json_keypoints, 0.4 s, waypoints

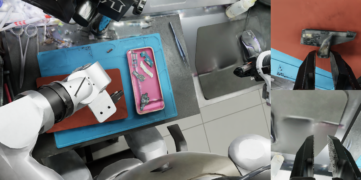R 123 -366 90, 0 -1 -100, -8 100 -1, 17. L 221 33 19, 0 0 -100, -29 96 0, 18. Camera 210 140 702, -6 -33 -94, -34 -88 33
{"right": {"points": [123.3, -365.2, 210.0, 124.6, -384.6, 90.2, 121.8, -347.9, 89.9]}, "left": {"points": [221.5, 33.4, 139.2, 215.8, 51.7, 19.2, 226.9, 15.2, 19.2]}}

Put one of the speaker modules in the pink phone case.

{"right": {"points": [123.3, -365.3, 210.0, 124.7, -384.1, 90.2, 121.9, -348.4, 89.9]}, "left": {"points": [221.8, 34.2, 143.3, 218.6, 43.9, 23.3, 224.5, 24.7, 23.3]}}
